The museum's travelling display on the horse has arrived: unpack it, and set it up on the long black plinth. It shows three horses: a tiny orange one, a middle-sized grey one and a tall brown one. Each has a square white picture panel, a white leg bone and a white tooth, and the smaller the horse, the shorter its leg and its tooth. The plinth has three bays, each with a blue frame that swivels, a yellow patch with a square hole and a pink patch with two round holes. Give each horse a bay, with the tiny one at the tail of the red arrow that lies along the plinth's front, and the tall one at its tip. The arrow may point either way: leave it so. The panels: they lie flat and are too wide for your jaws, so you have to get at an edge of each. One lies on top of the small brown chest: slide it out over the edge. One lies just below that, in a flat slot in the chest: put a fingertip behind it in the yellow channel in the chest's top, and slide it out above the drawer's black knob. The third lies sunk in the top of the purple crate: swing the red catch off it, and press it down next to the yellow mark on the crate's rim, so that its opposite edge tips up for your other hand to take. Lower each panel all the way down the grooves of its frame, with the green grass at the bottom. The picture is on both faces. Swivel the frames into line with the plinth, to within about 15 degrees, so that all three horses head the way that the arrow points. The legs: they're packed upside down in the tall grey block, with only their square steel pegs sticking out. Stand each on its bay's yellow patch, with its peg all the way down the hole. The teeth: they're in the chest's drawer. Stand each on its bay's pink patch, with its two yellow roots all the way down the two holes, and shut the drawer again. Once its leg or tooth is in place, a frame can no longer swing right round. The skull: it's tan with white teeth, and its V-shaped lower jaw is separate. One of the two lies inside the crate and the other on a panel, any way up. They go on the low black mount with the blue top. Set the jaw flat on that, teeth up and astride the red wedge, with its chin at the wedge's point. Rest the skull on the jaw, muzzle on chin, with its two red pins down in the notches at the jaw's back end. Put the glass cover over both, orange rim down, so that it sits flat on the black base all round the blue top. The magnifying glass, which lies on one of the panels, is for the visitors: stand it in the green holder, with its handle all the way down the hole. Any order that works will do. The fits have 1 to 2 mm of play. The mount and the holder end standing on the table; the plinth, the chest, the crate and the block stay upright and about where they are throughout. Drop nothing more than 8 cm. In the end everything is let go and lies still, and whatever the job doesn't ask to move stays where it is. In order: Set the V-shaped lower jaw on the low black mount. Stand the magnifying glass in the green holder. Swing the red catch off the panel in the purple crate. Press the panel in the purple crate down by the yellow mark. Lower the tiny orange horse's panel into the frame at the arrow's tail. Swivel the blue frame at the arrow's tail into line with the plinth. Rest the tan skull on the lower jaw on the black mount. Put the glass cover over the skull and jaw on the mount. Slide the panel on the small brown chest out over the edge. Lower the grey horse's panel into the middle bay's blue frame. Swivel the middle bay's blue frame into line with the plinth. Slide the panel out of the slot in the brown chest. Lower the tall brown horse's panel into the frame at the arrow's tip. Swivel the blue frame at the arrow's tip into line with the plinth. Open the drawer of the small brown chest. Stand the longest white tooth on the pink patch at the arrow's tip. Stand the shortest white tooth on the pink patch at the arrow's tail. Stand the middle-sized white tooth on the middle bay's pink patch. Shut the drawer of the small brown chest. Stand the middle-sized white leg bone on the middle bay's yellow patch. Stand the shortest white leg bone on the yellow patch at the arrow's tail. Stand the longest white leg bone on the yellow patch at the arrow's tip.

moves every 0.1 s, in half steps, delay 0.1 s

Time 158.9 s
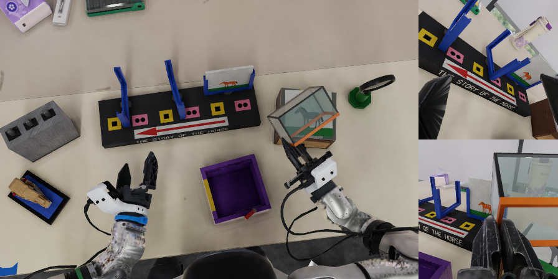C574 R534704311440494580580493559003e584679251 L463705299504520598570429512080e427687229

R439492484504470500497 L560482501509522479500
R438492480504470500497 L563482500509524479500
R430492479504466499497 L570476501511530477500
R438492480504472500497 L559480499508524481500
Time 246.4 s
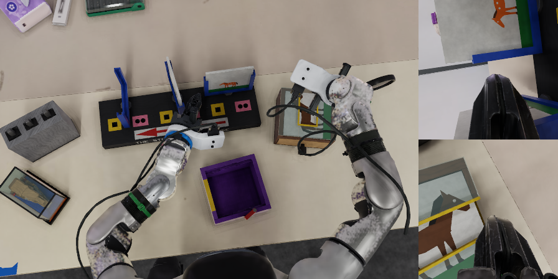C574 R553715344480586546541464584000e568671277 L491715339530527592489596475000e451701260

R506498503 L507502495
R506498503 L507502495
R506498503 L506502497
L504502499
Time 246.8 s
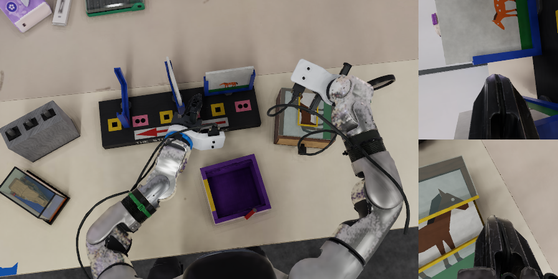C574 R554715344481587546541464584000e568671277 L492715338530527591490596475000e451701260

L502502498
hold
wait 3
L485500490
L470500482
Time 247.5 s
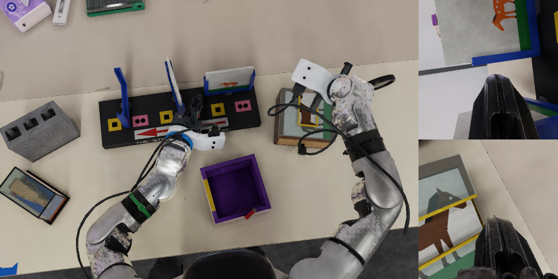C574 R554715344482586547541463584000e568671278 L492715338531527591490596475000e450701259

L459498477
L456494478
L452492484
L453490488
